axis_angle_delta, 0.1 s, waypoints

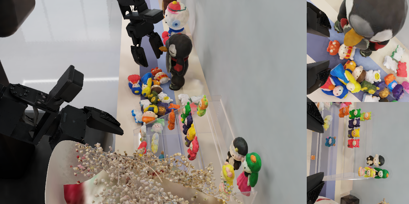R 269 -226 179, 81 13 -57, 16 -99 0, 82. L 304 297 66, 32 -12 -94, -67 -73 -14, 53. Camera 336 -638 681, -2 75 -66, 100 3 0

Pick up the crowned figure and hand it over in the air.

left position: 0.3 0.2 -0.5; rotation: 0.52 0.52 -0.68 4.1; gripper: 5.2
